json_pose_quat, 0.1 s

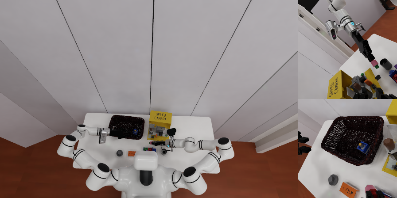R 276 -45 178, 20 68 -71, 41 -71 -57, 12. L 318 152 250, 10 -93 -36, -68 20 -71, 23. Camera -96 -8 1435, 52 1 -85, 4 -100 1
{"right": {"position": [0.276, -0.045, 0.178], "rotation": [0.342, -0.910, -0.161, -0.170], "gripper": 0.012}, "left": {"position": [0.318, 0.152, 0.250], "rotation": [0.169, 0.327, -0.756, 0.542], "gripper": 0.023}}

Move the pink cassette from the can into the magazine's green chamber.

{"right": {"position": [0.281, -0.024, 0.192], "rotation": [0.390, -0.855, -0.239, -0.245], "gripper": 0.000}, "left": {"position": [0.318, 0.151, 0.250], "rotation": [0.170, 0.326, -0.755, 0.543], "gripper": 0.022}}
